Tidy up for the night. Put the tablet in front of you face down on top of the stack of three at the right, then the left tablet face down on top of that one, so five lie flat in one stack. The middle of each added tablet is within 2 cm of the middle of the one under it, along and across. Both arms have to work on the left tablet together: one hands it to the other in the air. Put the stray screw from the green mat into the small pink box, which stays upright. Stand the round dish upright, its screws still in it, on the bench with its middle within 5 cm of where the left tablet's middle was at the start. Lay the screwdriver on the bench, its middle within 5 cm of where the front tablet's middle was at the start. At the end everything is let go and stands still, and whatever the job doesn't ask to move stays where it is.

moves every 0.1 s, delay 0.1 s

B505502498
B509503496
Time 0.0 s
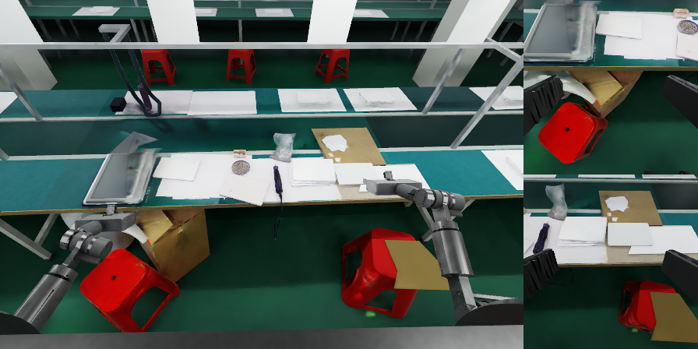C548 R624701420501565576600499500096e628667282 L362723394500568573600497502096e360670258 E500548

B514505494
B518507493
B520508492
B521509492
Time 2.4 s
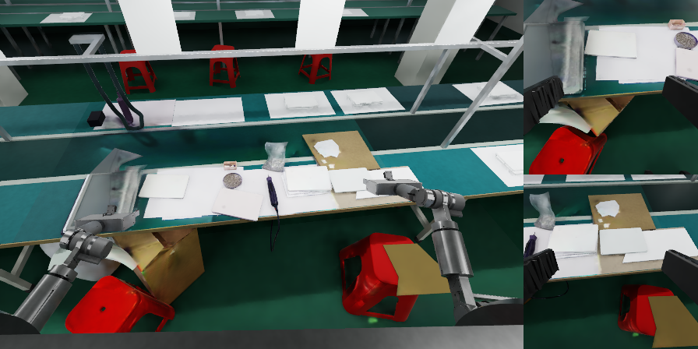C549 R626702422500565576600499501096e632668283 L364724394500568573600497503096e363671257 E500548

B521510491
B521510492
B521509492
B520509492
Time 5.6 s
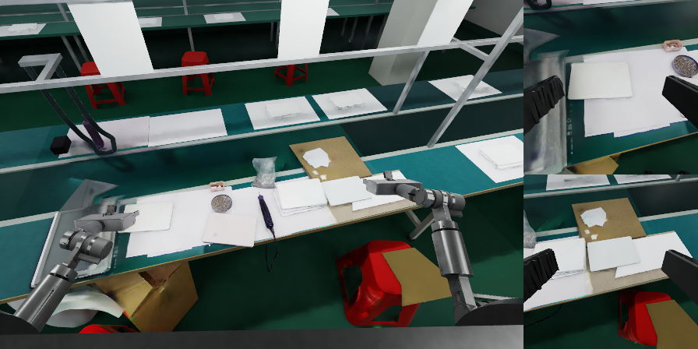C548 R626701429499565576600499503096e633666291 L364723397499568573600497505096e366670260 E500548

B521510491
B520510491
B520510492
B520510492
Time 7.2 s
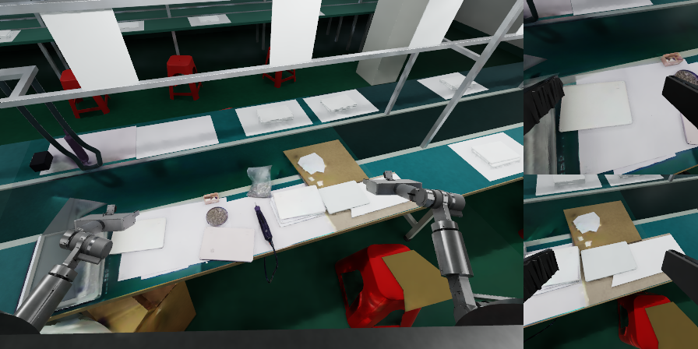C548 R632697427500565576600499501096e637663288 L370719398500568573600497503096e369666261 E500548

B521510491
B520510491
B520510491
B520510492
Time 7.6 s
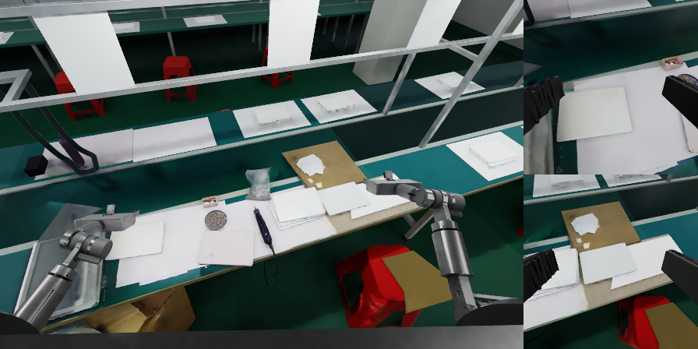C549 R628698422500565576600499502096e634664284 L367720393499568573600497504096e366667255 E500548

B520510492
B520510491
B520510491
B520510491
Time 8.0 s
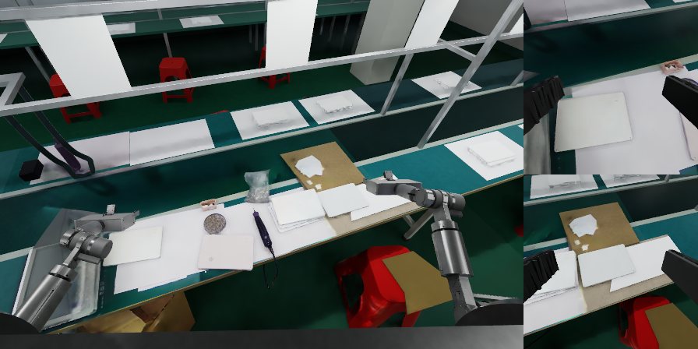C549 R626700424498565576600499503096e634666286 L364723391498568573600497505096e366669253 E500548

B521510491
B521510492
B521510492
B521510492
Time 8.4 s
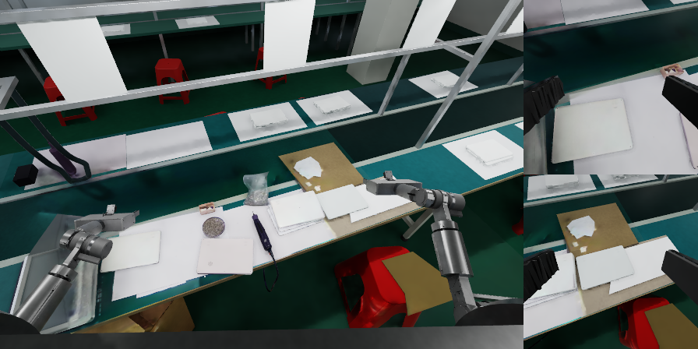C549 R623700421500565576600499502096e630666283 L362723392499568573600497504096e361669255 E500548

B520510492
B520510491
B520510491
B520510491
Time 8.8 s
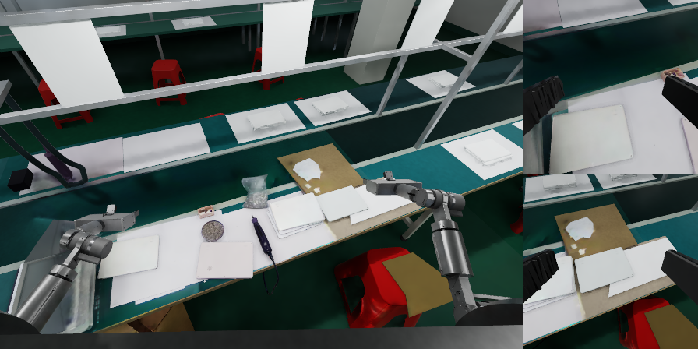C548 R626701422500565576600499501096e632667284 L364724394500568573600497503096e364670257 E500548

B520510491
B520510492
B520510492
B520510492
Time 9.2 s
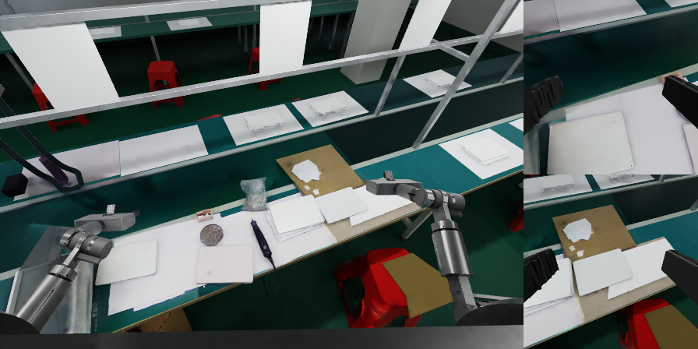C549 R621698422500565576600499502096e627664284 L359721394499568573600497504096e359667257 E500548

B520510491
B520510491
B520510491
B520510491
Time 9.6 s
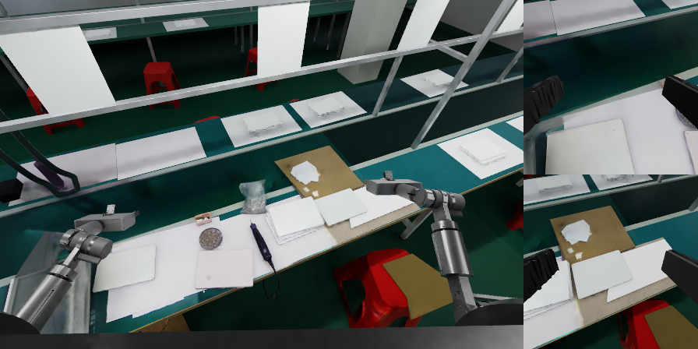C549 R625704417501565576600499501096e630669278 L363726391500568573600497502096e361673253 E500548

B521510491
B521510492
B521510492
B520510492
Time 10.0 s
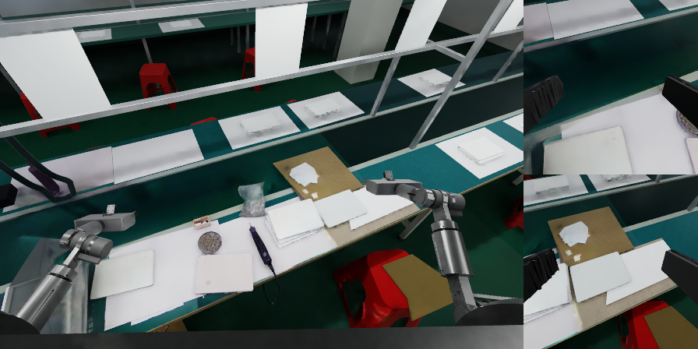C549 R626702426500565576600499502096e632667287 L364724397499568573600497504096e364671260 E500548

B520510492
B520510491
B520510491
B520510491
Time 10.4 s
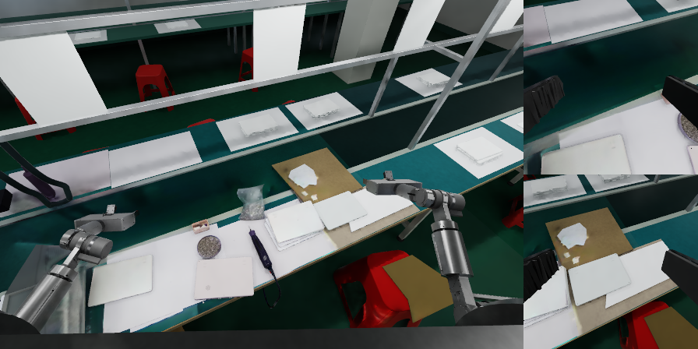C549 R626706421499565576600499502096e633672282 L365729391499568573600497504096e365675253 E500548

B520510491
B520510492
B520510492
B520510491
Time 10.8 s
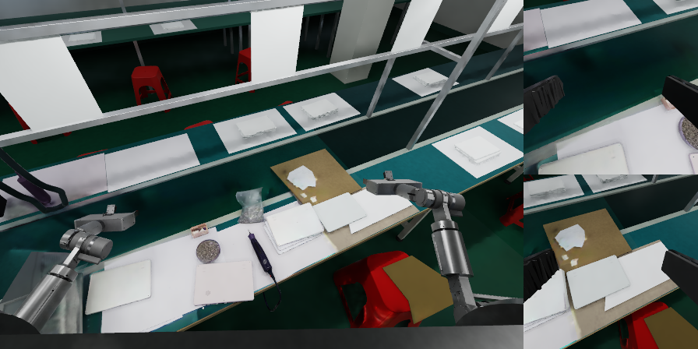C548 R628702424500565576600499502096e634667286 L366724394499568573600497504096e366671257 E500548

B520510492
B520510491
B520510491
B520510491
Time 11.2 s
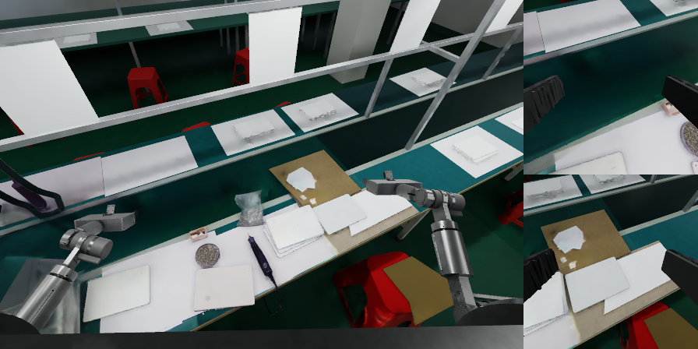C549 R626703422499565576600499502096e633668284 L365725392499568573600497504096e365672255 E500548

B520510491
B520510492
B520510492
B520510492
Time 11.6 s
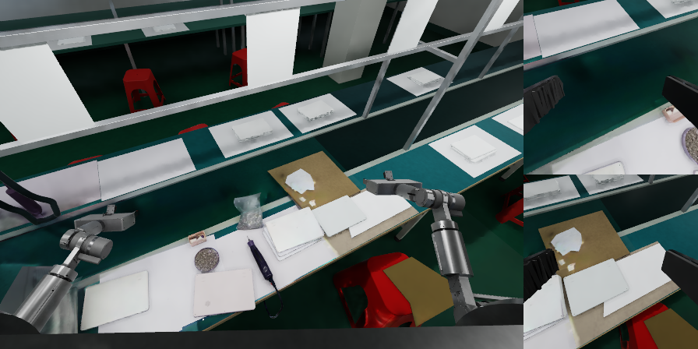C548 R627701423500565576600499502096e633667285 L366724394499568573600497504096e365670257 E500548

B521509492
B521509491
B521509491
B521509491
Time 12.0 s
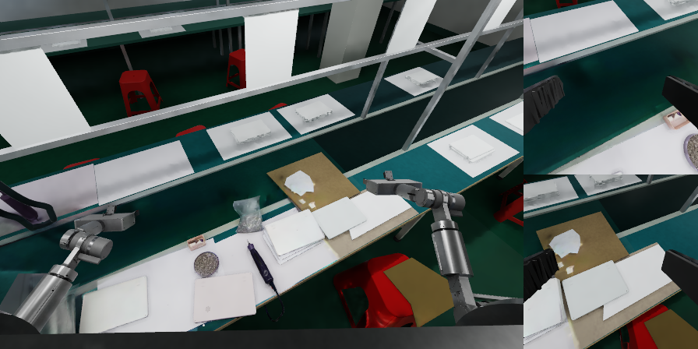C549 R626701422500565576600499501096e632666284 L365723394500568573600497503096e364670256 E500548

B521509491
B516507494
B511505496
B507503497
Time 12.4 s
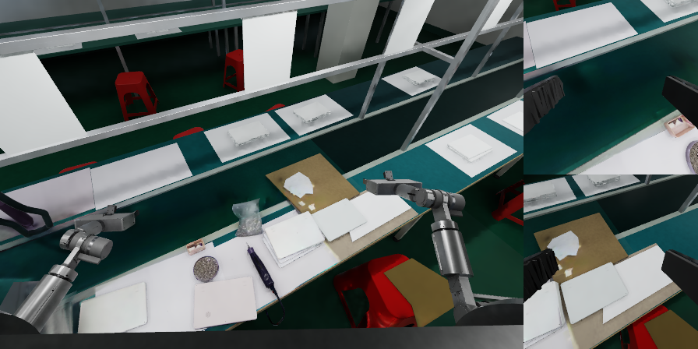C549 R626701423499565576600499503096e634667284 L365723391499568573600497505096e366670253 E500548

hold
hold
hold
hold
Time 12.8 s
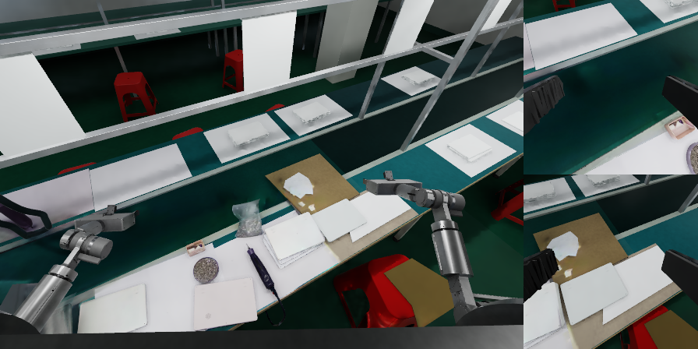C549 R626701422499565576600499503096e634667284 L365723390499568573600497505096e368670254 E500548

hold
L510511496497500498500e505501501
L537538486490499494500e519502505
L573567471482498489500e536502510
L605581454476499486500e549501514
L626580438471500485500e558497516
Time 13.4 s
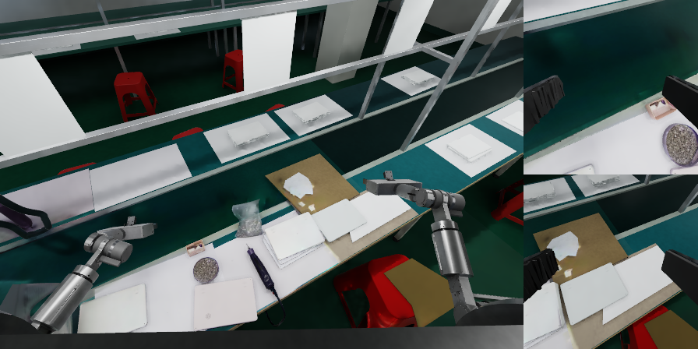C549 R626701422499565576600499503096e634667284 L394749378509584554598484509096e380670257 E500548

L635567425470502487500e561493518
L629547420472503491500e559489516
L610529423475504495500e553487514
L582514438481504497500e541488511
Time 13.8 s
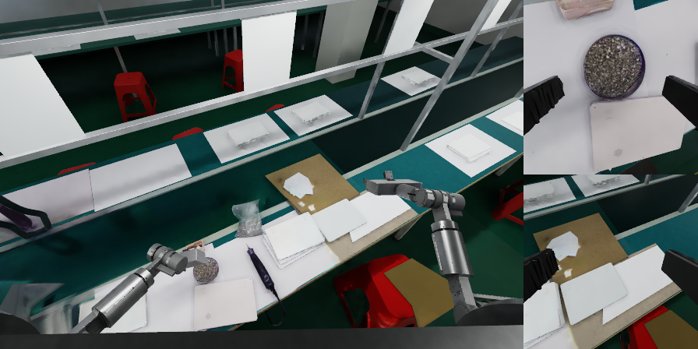C549 R626701422499565576600499503096e634667284 L447772345523596514595475516096e401667264 E500548

L548505463490503499500e524492506
L518501486497501500500e509497502
L503500498
hold
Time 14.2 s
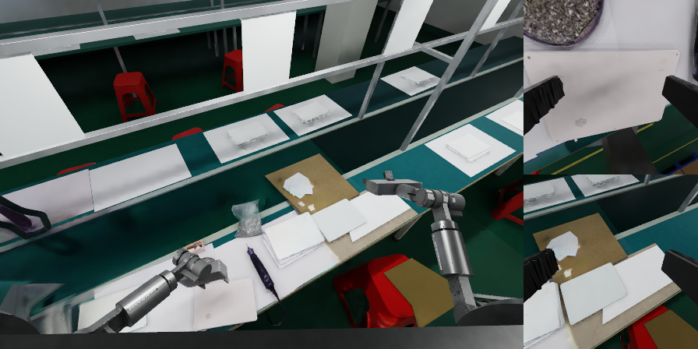C549 R626701422499565576600499503096e634667284 L459773336525597505595475516096e409664265 E500548

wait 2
L497504490499500502500e498501496
L490515466498500507500e494503483
L482525439497500512500e490505468
L480527422497500514500e488504459
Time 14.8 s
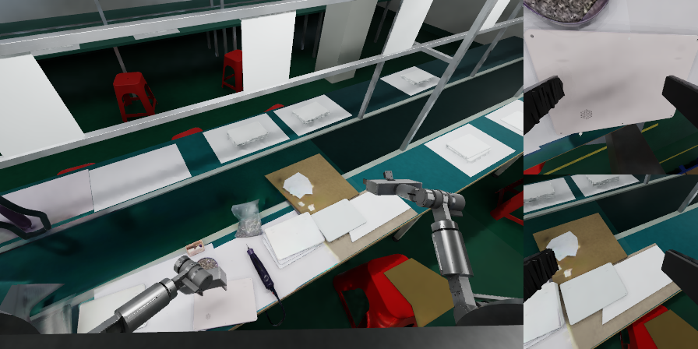C549 R626701422499565576600499503096e634667284 L456779322515599502597485517096e408665258 E500548

L482523419498500513500e488502457
L486516429499501510500e489500462
L492509453500501506500e492500475
L497503481e497500490
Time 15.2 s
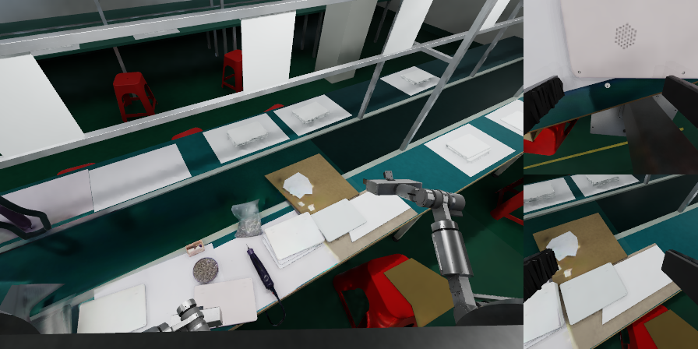C549 R626701422499565576600499503096e634667284 L450786294500600500599500517096e404666245 E500548

L499501496
hold
hold
hold
L500502500500500500460
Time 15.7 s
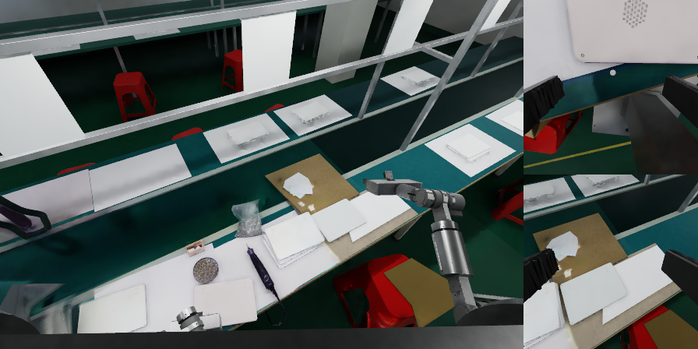C549 R626701422499565576600499503096e634667284 L450786293500600501599500517096e403666243 E500548

L500503501500500500460
L500503501500500500460
L501504501500500500464
L501504501499500500482e495502509
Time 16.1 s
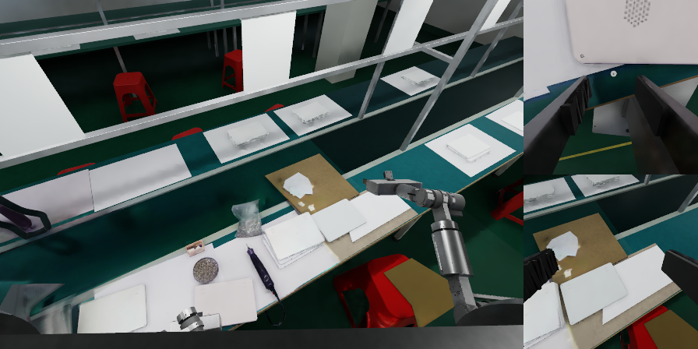C549 R626701422499565576600499503096e634667284 L450787293499600500599500517030e403666245 E500548

L500504501499500500494e494502509
L498505502
L500505501
L500507501
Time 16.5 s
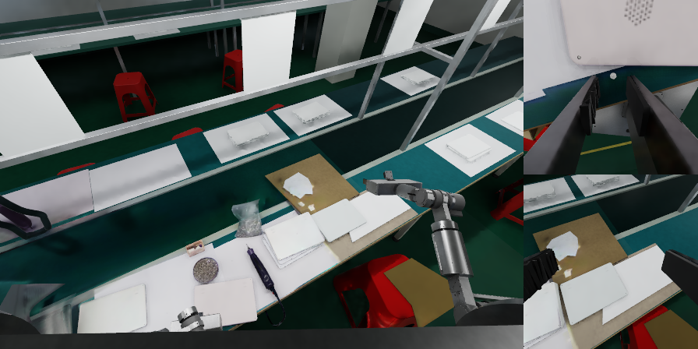C549 R626701422499565576600499503096e634667284 L450789294500600500599501517025e403666247 E500548

L500509501
L500507500
L501504500e496501507
L501502500e494502506
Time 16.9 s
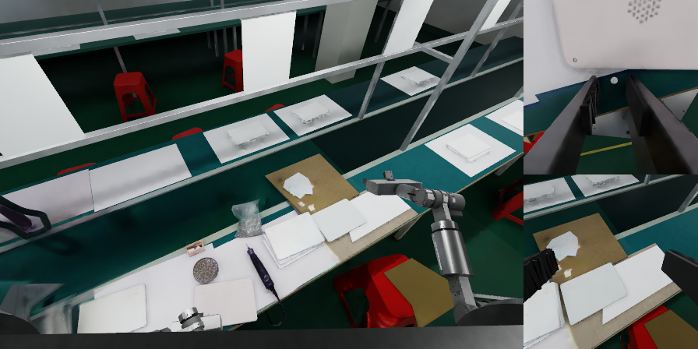C549 R626701422499565576600499503096e634667284 L451792293500600499599500517025e404666249 E500548

L499501502
hold
hold
L500500500500499500475
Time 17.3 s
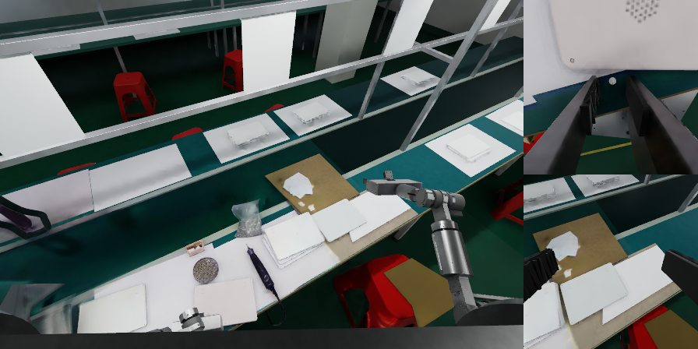C549 R626701422499565576600499503096e634667284 L450792294500600500599501517025e403666251 E500548

L499500500500499500475
hold
hold
hold
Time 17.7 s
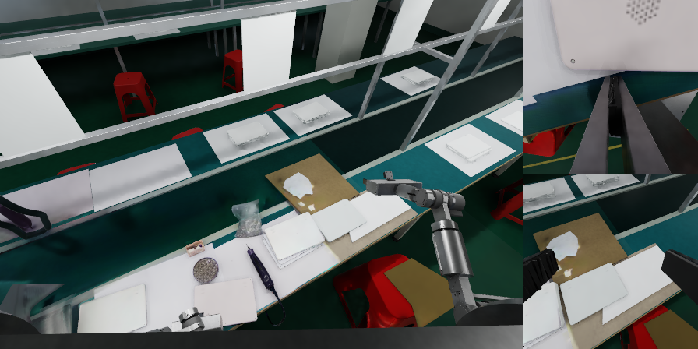C549 R626701422499565576600499503096e634667284 L450792294500600500598500517000e402666250 E500548

hold
L500495500500502500500
L500489499500503500500
L500487498500507500500
L501487497500512500500
L501487497500514499500
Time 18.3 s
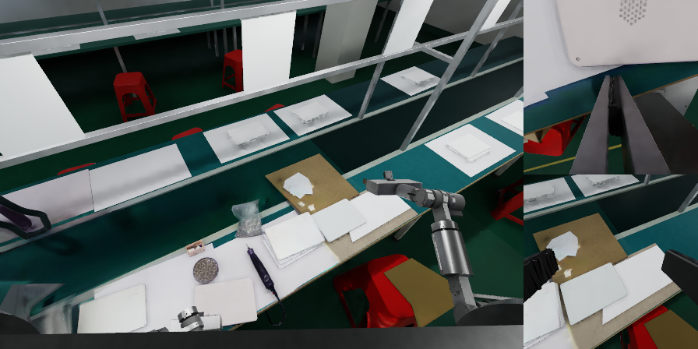C549 R626701422499565576600499503096e634667284 L450787293499600500600501506000e399667248 E500548

L500487497500516499500e484503499
L500488496501516500500e485503501
L499488497501516500500
L500487496500516500500
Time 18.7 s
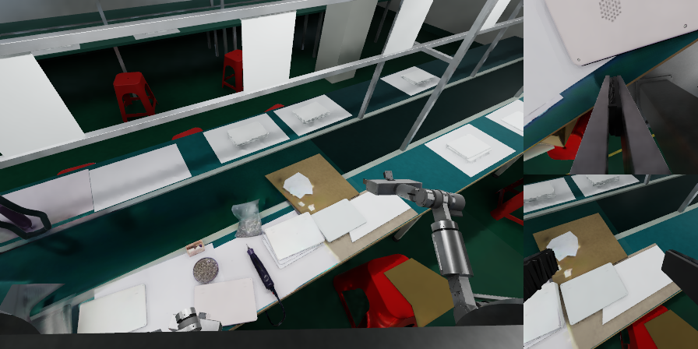C549 R626701422499565576600499503096e634667284 L451781292500600500598500481000e394668247 E500548

L500487497500516500500
L500493498500509500500
hold
hold
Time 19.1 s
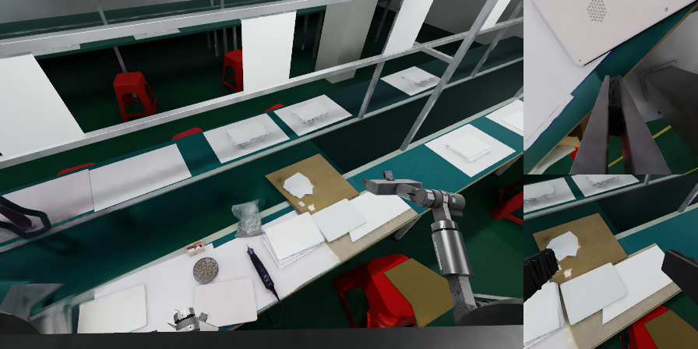C549 R626701422499565576600499503096e634667284 L451778291500600500595500468000e392668247 E500548

hold
L499502508501500499500e501500502
L496505529504499498500e501501508
L491509555508499496500e501501515
L484510577511499495500e501502520
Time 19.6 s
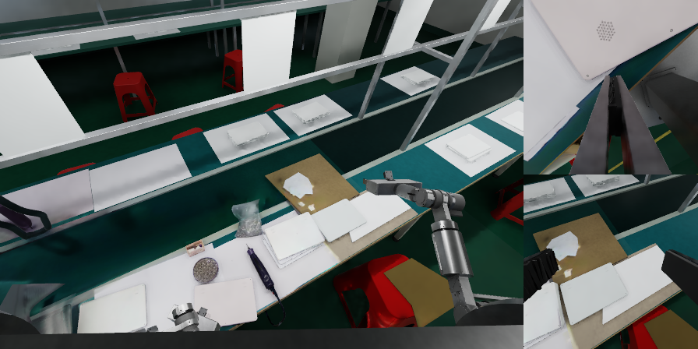C549 R626701422499565576600499503096e634667284 L449780303504600507595499468000e392668250 E500548

L477509590513499494500e502501525
L473505597515499493500e502501528
L470501596516499494500e502500529
L469498590516500495500e503499529
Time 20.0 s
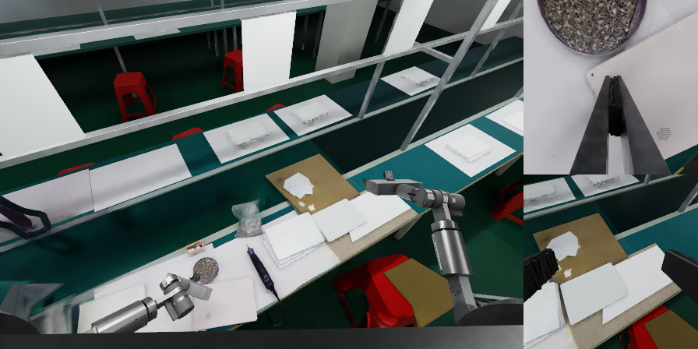C549 R626701422499565576600499503096e634667284 L437782344513595529595497468000e392668261 E500548

L472495580516501496500e504498528
L477492567515501496500e503498524
L482491552512501497500e503498520
L487492538509501498500e503498516
